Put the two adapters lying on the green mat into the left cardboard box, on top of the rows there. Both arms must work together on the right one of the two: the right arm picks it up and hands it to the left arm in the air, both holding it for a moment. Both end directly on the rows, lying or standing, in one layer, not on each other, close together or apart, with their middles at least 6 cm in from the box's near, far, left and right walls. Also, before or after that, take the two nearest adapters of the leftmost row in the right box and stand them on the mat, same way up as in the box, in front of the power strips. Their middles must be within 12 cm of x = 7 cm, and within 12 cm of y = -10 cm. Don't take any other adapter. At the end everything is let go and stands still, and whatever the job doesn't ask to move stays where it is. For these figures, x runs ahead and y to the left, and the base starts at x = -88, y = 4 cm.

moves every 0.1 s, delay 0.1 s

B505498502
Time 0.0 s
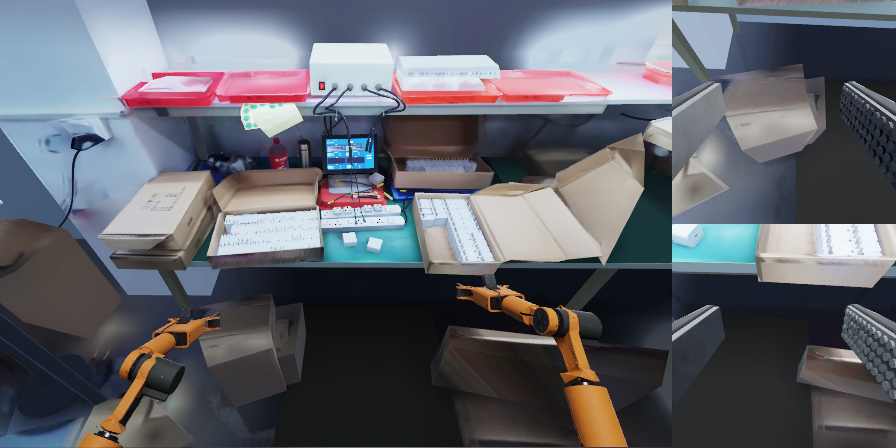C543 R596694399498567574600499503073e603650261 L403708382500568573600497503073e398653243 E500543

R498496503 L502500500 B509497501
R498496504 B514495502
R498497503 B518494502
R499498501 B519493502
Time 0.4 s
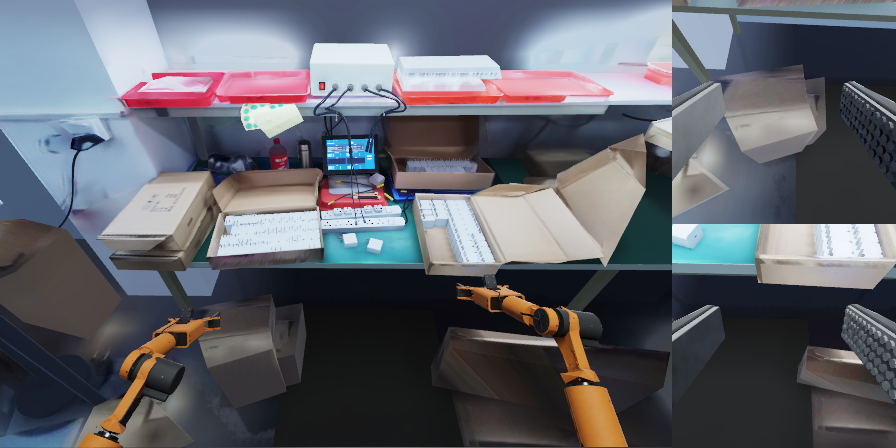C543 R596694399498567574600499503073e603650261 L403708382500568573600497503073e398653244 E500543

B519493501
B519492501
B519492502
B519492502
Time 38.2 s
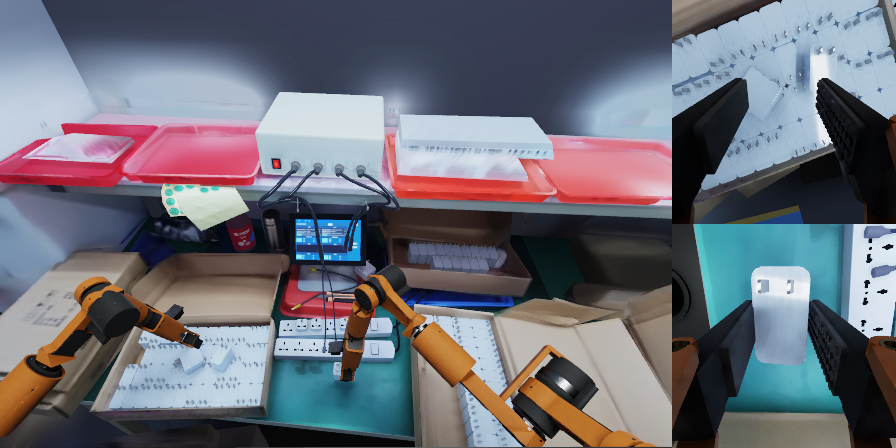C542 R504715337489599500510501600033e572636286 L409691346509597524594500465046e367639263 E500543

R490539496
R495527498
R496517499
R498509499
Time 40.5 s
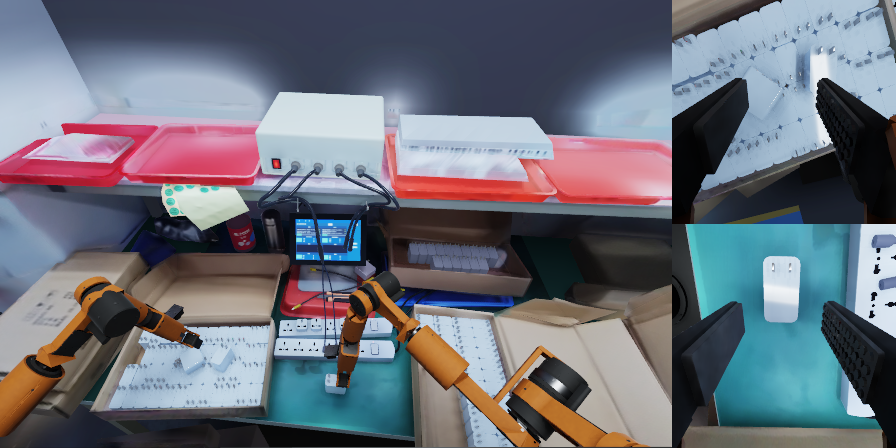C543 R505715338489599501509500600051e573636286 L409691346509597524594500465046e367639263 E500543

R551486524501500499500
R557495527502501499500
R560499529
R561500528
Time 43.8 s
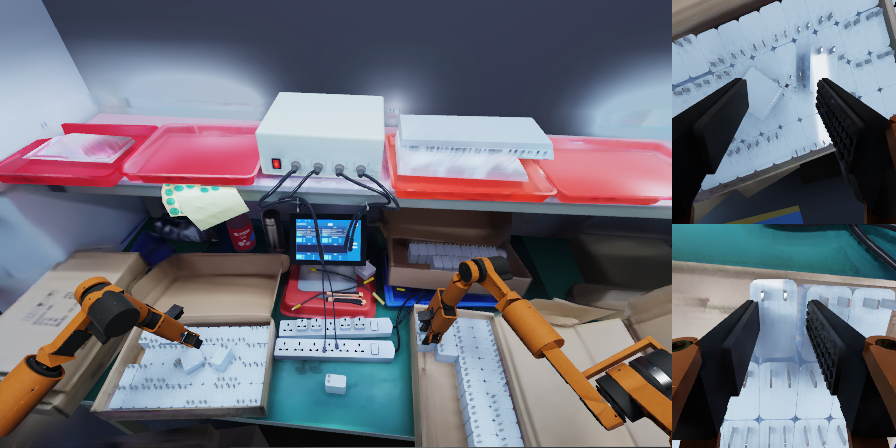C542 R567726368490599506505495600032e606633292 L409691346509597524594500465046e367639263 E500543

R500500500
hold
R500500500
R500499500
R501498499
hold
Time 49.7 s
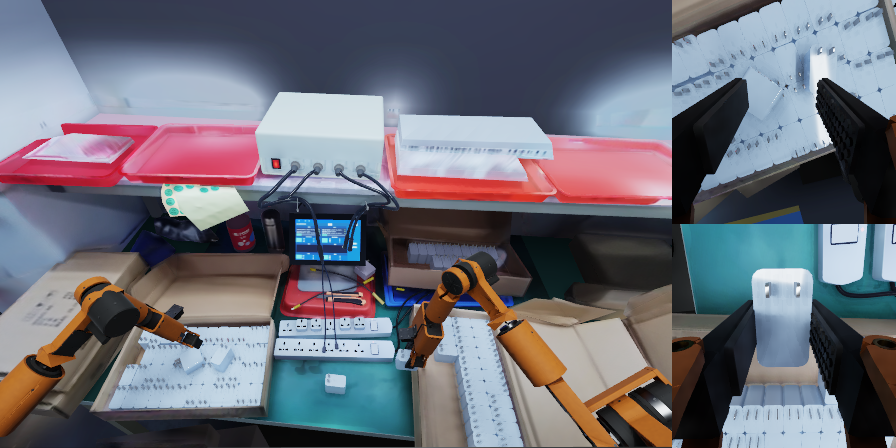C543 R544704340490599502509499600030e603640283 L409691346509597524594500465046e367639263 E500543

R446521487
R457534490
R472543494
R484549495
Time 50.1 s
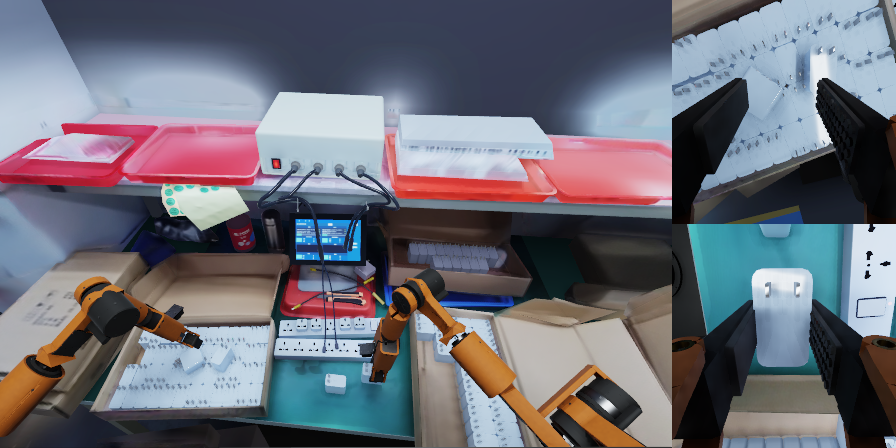C543 R523715335490599501510500600030e587641281 L409691346509597524594500465046e367639263 E500543

R492538496
R496525497
R496516499
R499510500
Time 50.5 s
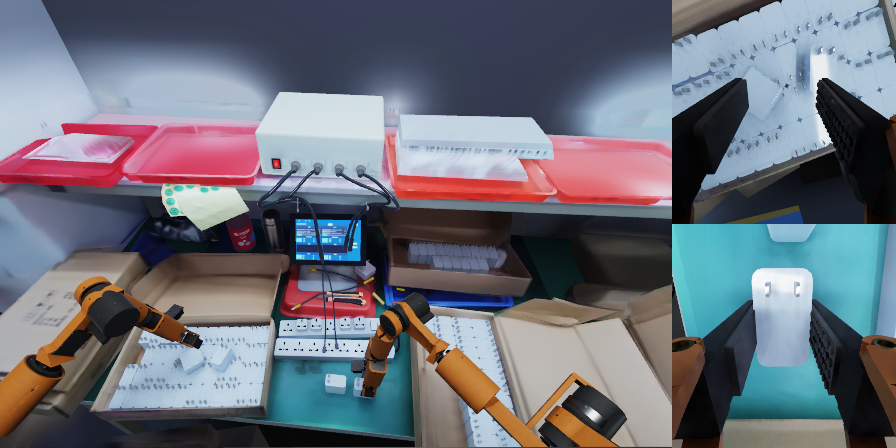C543 R520730333490600501510500599030e583643278 L409691346509597524594500465046e367639263 E500543

R500505500
hold
hold
hold
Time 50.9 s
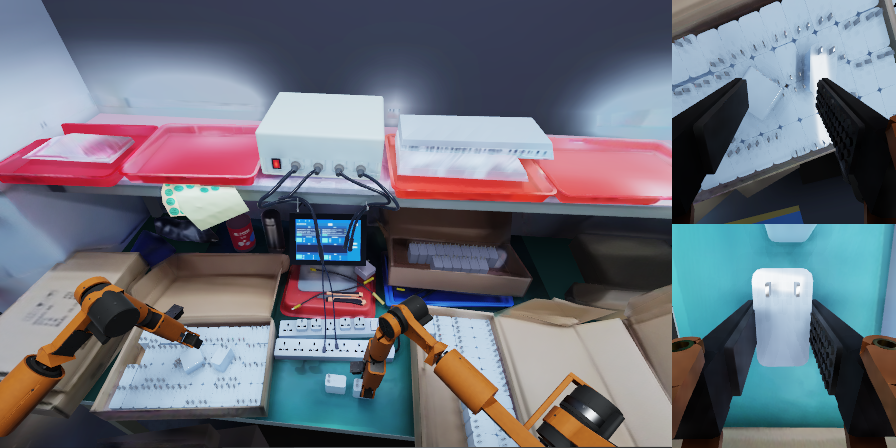C543 R520732333490600501510500599030e582643278 L409691346509597524594500465046e367639263 E500543

R500500500499500500521
R500500500499500500521
R500500500500500500517
hold
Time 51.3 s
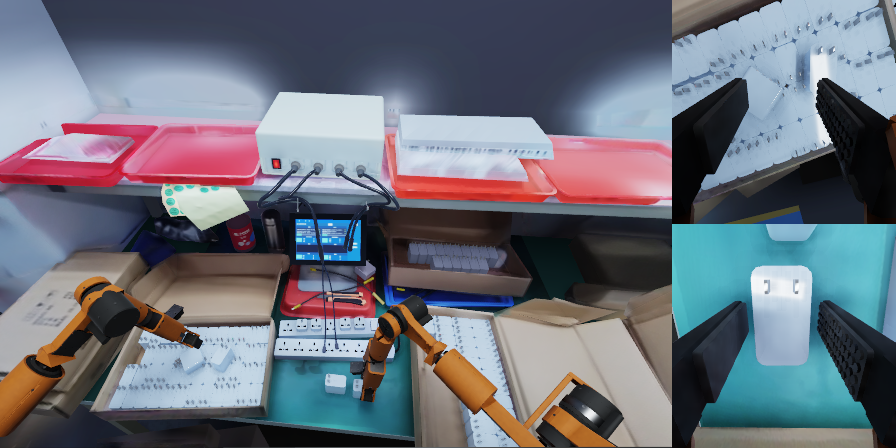C543 R520732333490600500510500600048e582643278 L409691346509597524594500465046e367639263 E500543

hold
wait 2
R500497500
R500494500
R500484500
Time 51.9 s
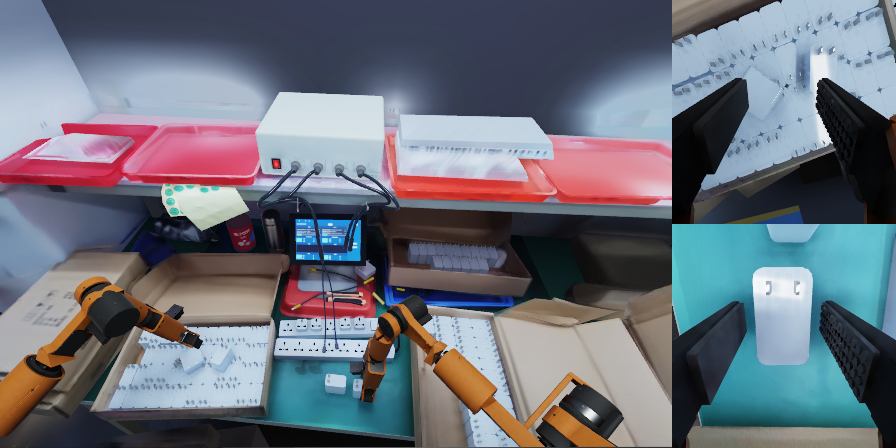C543 R519732333490600500509501600049e582643278 L409691346509597524594500465046e367639263 E500543

R500475500
R503466498
R507459495
R509464494
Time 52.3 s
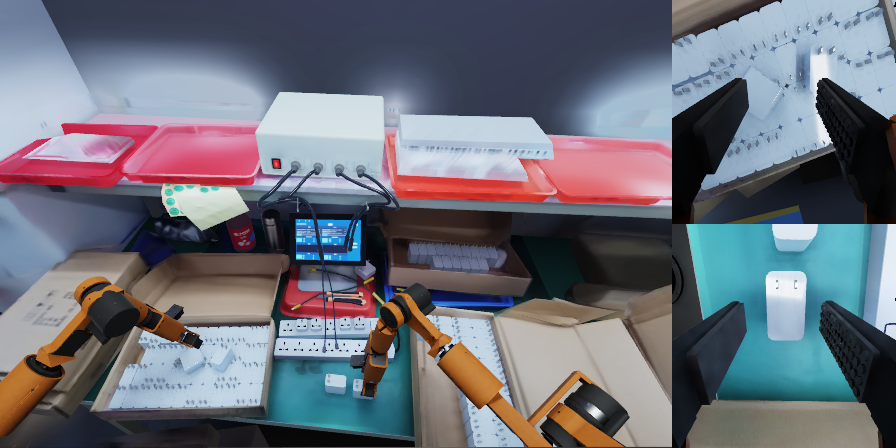C543 R520719332490600500509500600049e584642279 L409691346509597524594500465046e367639263 E500543

R510471492
R508481493
R506489496
R503495498
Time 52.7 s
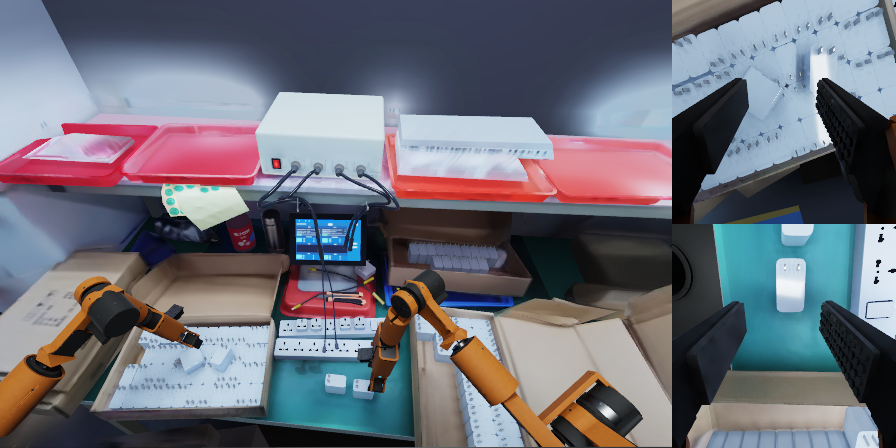C543 R523708330490600501509500600049e588642280 L409691346509597524594500465046e367639263 E500543

hold
hold
hold
hold
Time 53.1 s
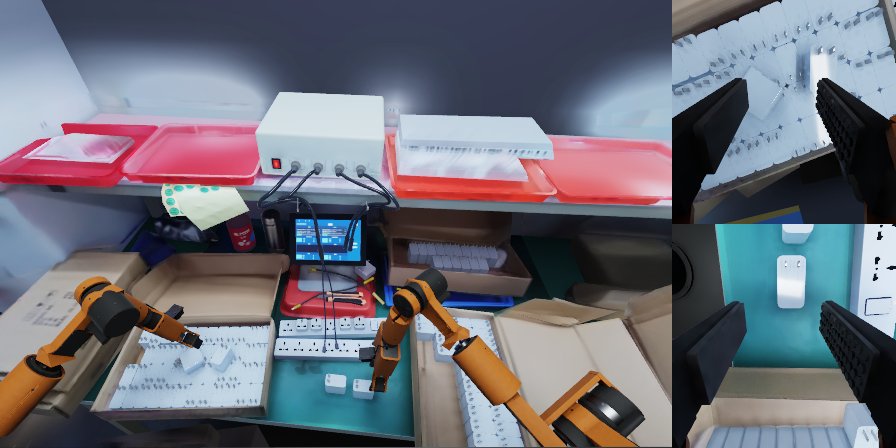C543 R524707330490600501509500600049e588642280 L409691346509597524594500465046e367639263 E500543

hold
hold
hold
hold
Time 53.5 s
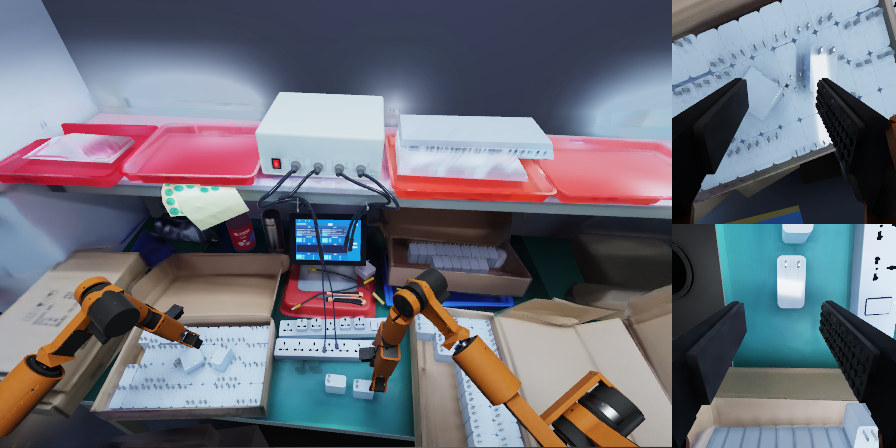C543 R524707330490600501509500600049e588642280 L409691346509597524594500465046e367639263 E500543

hold
hold
hold
hold
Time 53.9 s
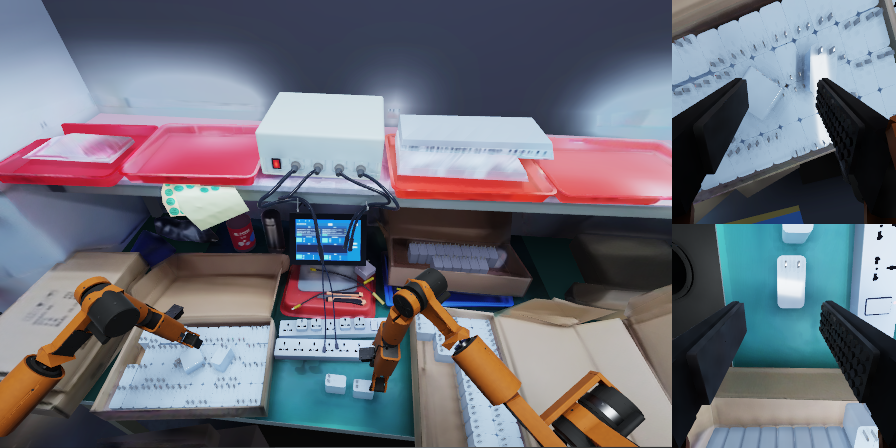C543 R524707330490600501509500600049e588642280 L409691346509597524594500465046e367639263 E500543

hold
hold
hold
hold
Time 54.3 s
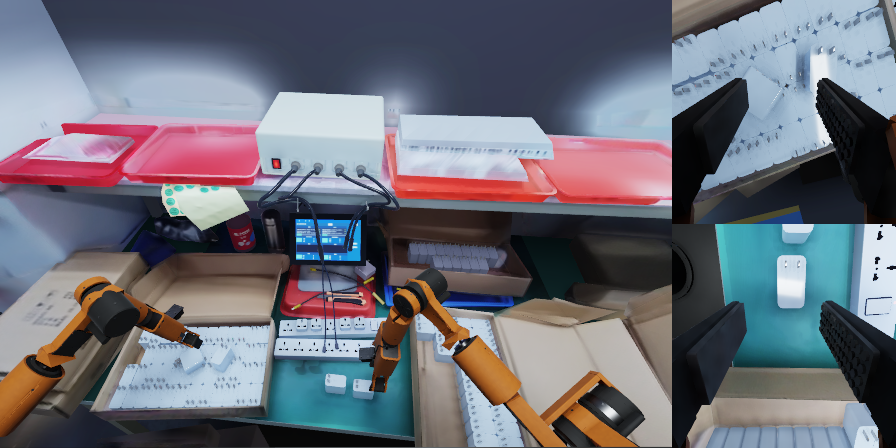C543 R524707330490600501509500600049e588642280 L409691346509597524594500465046e367639263 E500543

done
